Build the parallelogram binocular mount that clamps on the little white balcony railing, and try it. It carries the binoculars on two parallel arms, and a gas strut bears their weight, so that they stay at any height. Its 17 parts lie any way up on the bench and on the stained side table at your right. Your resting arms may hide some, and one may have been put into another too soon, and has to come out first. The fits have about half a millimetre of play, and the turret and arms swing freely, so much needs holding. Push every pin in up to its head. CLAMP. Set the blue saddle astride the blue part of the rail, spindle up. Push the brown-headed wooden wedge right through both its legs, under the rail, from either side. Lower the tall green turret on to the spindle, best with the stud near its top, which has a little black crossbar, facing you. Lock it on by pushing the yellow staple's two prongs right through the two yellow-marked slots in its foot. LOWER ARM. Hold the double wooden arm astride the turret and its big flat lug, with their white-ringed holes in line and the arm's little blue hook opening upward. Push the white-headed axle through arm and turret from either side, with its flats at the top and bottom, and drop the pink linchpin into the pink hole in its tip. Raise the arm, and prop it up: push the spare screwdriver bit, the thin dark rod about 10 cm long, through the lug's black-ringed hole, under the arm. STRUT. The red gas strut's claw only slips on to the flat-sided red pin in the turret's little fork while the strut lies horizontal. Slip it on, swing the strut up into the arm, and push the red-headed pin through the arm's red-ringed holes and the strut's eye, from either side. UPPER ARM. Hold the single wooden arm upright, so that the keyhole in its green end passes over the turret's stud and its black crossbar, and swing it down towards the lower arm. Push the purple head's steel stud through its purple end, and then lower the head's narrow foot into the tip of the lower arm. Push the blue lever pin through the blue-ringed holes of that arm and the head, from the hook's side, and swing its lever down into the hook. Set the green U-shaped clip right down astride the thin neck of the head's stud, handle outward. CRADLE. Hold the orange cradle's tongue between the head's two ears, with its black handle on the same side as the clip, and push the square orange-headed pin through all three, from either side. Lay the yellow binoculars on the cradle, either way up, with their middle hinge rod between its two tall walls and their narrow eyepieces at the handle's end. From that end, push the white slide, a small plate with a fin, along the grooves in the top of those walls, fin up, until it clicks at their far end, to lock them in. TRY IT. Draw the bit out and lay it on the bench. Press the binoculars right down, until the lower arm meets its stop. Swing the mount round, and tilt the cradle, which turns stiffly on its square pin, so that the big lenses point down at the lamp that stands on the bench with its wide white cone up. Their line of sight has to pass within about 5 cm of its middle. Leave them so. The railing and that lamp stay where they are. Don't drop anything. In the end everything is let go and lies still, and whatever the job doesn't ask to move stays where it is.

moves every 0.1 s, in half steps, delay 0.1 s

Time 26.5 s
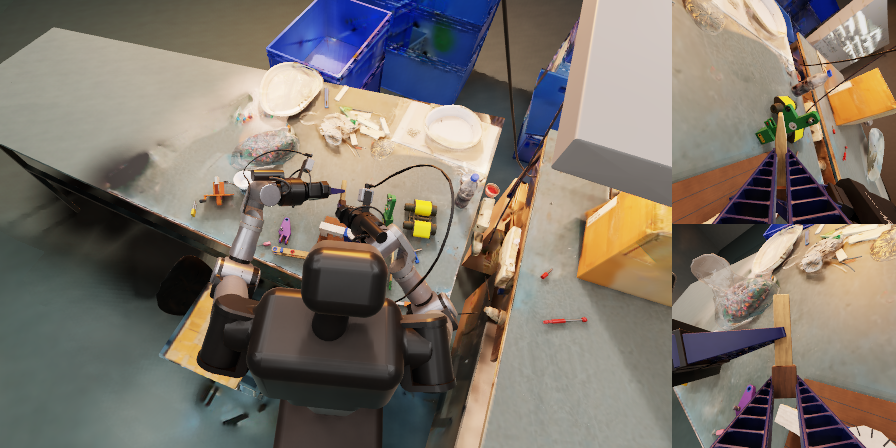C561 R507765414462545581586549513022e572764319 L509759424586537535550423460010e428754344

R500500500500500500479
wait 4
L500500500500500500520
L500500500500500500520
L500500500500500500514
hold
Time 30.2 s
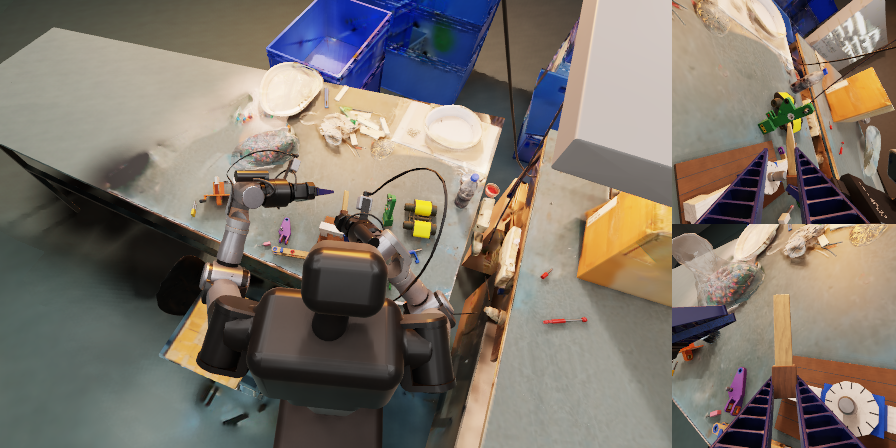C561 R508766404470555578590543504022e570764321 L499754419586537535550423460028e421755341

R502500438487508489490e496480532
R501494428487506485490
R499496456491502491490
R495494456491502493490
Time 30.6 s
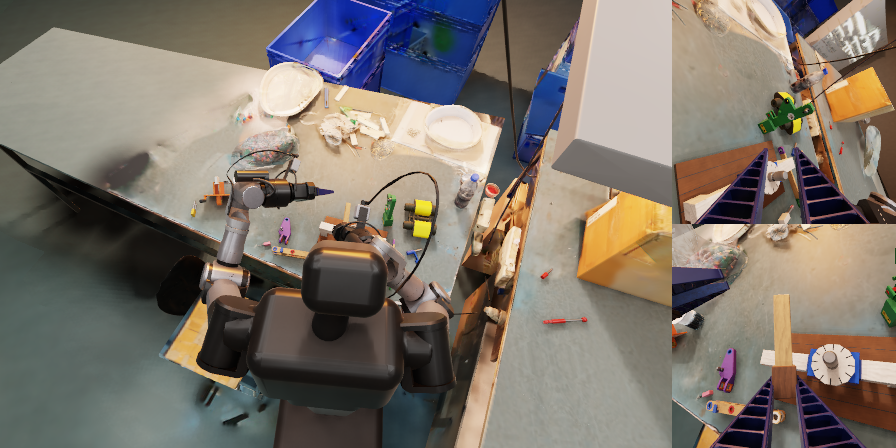C561 R509766392479564574593535496022e569758328 L499754419586537535550423460028e421755341

R504500436485506487490e590316626
R515496427487508479490e561266630
R517498453493506482490e523330581
R517498453493506482490e487366553
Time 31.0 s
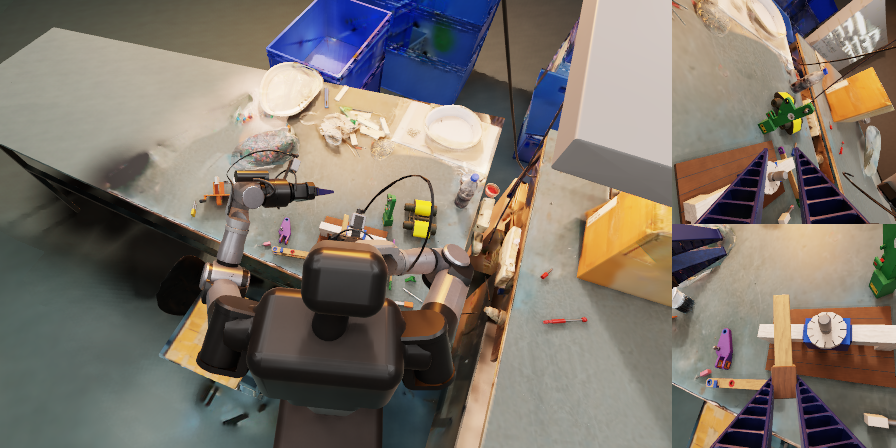C561 R508766381485571568595530489022e577733344 L499754419586537535550423460028e421755341

R510502435487506483490
R506500431487506483490
R501530460489504485490e457444519
R501558488491502487490e472486508
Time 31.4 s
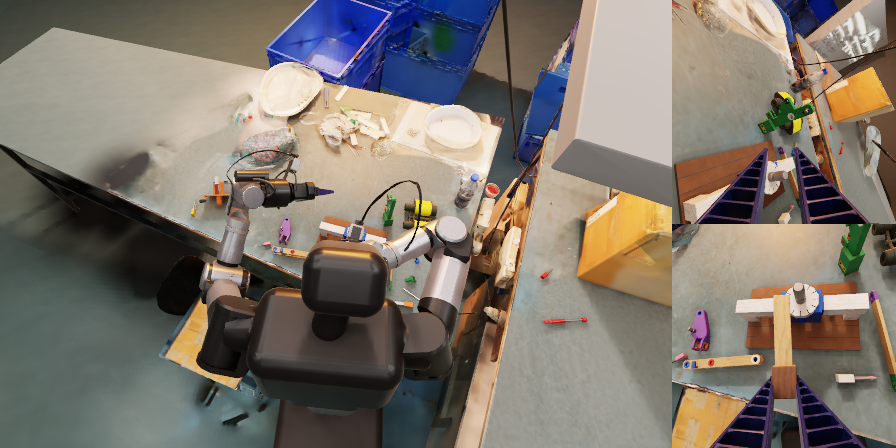C561 R510768368498579561596518481022e571712353 L499754419586537535550423460028e421755341

R504544496493502492490
R502512498
hold
hold
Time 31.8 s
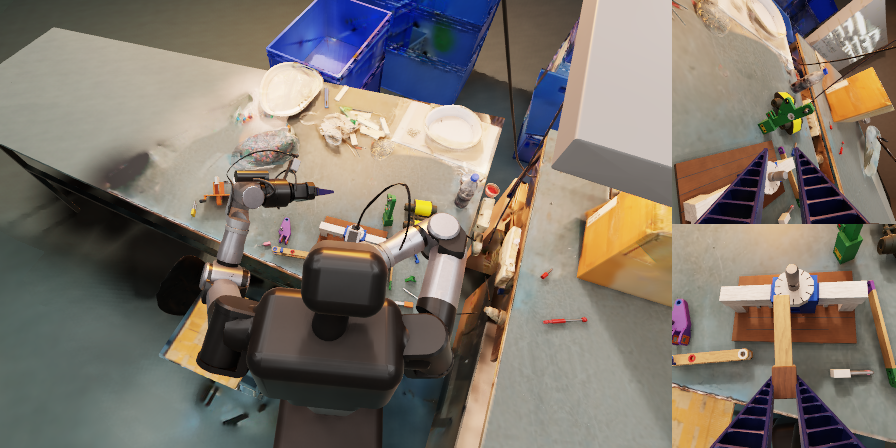C561 R511774367502581559597513479022e568711354 L499754419586537535550423460028e421755341

R500530498496502498490
R500560498492506495490
R502568494489506491490e478506503
R502566496489504493490e476498506
R502564500491504491490
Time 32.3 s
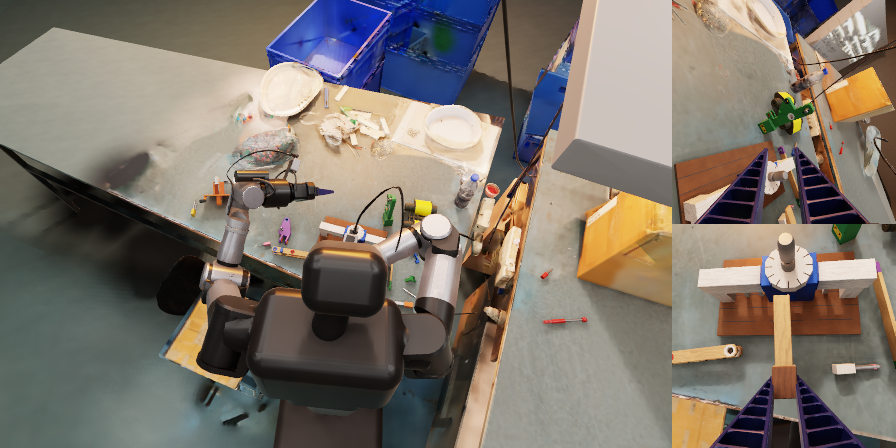C561 R510785367506584554597508476022e566713354 L499754419586537535550423460028e421755341

R504562498491504493490
R502536498496502496490
R504528502496502496490e482482505
R500532504496502496490e480478505
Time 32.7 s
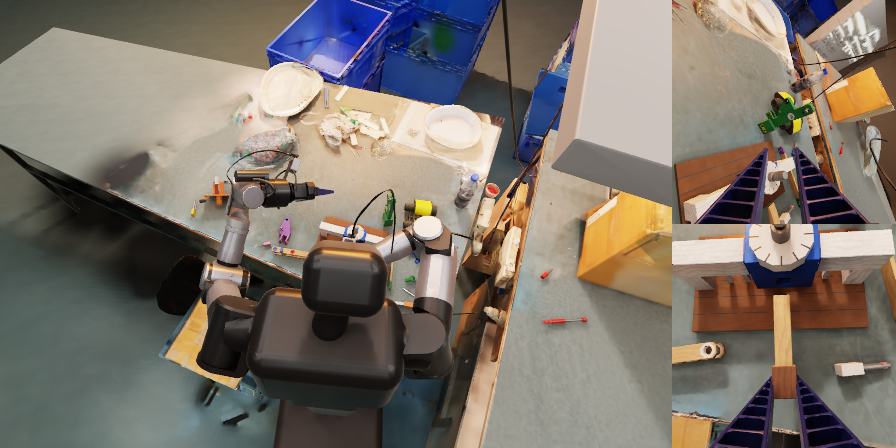C561 R511794367511586550596504473022e563716354 L499754419586537535550423460028e421755341

R505528510498502494490
R502526506
R502518504496500498490
R504510504e494490502
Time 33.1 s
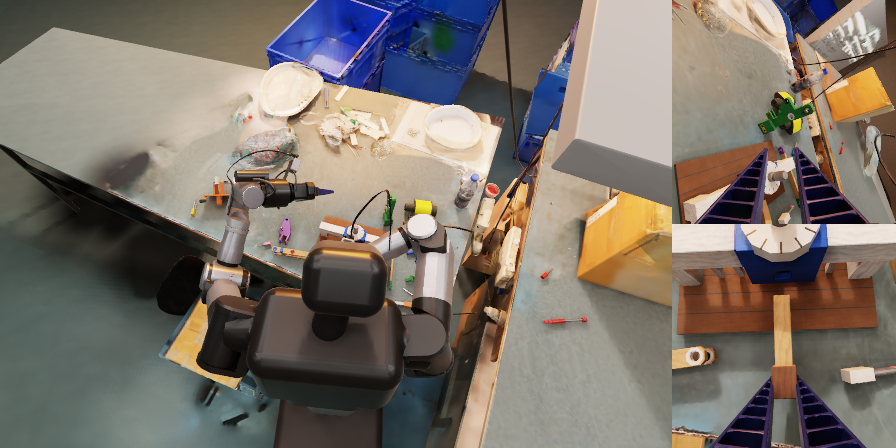C561 R511800369513587548596501472022e560714355 L499754419586537535550423460028e421755341

R505504510e496484502
R507500516
R507502514
R507500514
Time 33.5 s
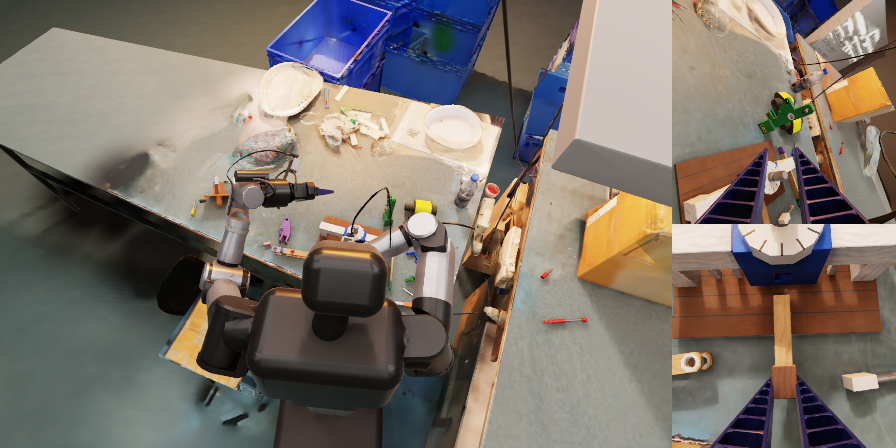C561 R511800370513587547596500472022e561712355 L499754419586537535550423460028e421755341

R505500510
hold
hold
hold
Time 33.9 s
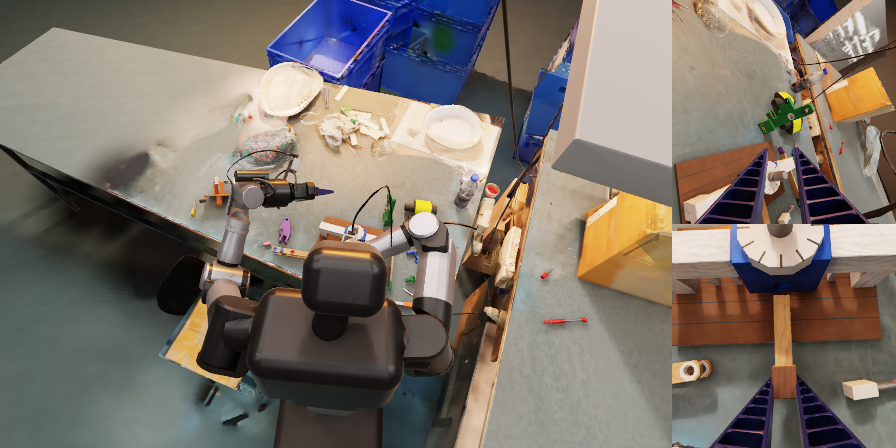C561 R512800372514587547596500472022e561712355 L499754419586537535550423460028e421755341

hold
R502498502502502498490
R504496506504502498490
R502498504
hold
R502500506
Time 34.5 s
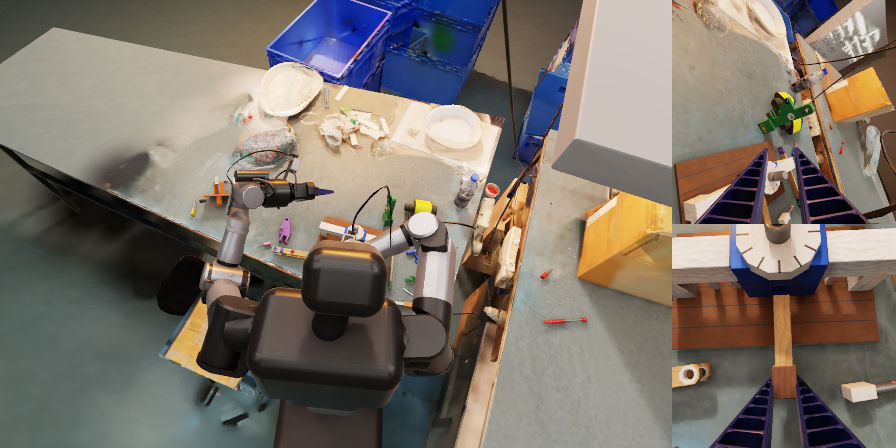C561 R513800373515586548596500471022e561712355 L499754419586537535550423460028e421755341

R503500510
R503500514
R505500514
R503500508
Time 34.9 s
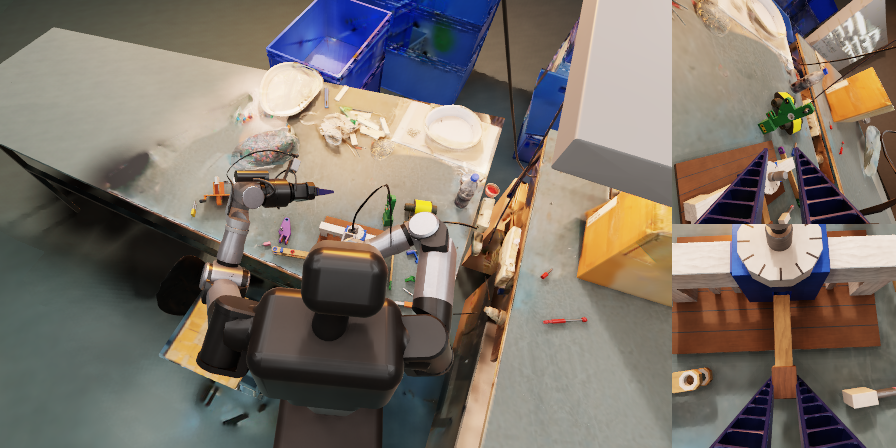C561 R513800374515586548596500471022e561711355 L499754419586537535550423460028e421755341

hold
hold
hold
R503498512500500500509
R507496522
